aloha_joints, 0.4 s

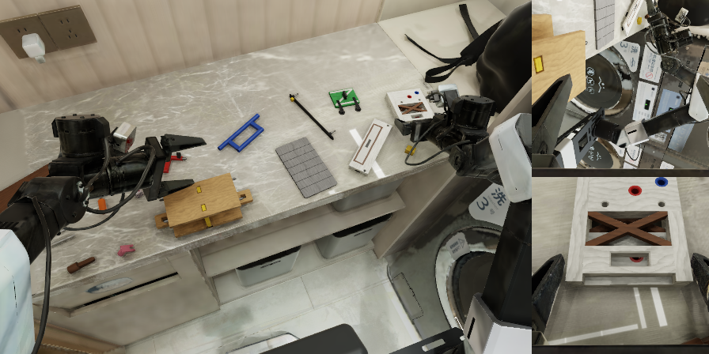R joints -25 127 -60 -40 16 -7, 499 -520 20, 85 -13 -50, -15 -99 0, 100. L joints -22 125 -102 14 -49 -56, 445 29 159, 17 -89 -41, 10 -40 91, 101. Camera 81 10 675, 49 -16 -85, -31 -95 0
[-0.386, 2.183, -1.776, 0.241, -0.861, -0.970, 1.00, -0.444, 2.224, -1.052, -0.704, 0.271, -0.117, 0.99]

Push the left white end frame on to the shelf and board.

[-0.386, 2.183, -1.776, 0.241, -0.861, -0.970, 1.00, -0.444, 2.223, -1.052, -0.713, 0.273, -0.114, 0.48]
